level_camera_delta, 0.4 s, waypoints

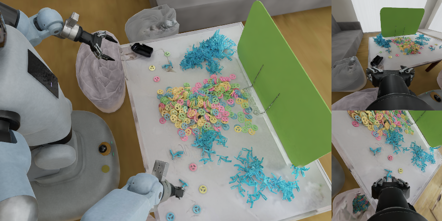R 59 987 175, 40 90 16, 88 -34 -33, 21. L -229 905 784, 81 59 -2, -3 0 -100, 104. Camera 1005, 0 89 46, 100 0 0

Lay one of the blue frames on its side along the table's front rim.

R495474502500500500489 L512493475498512498460
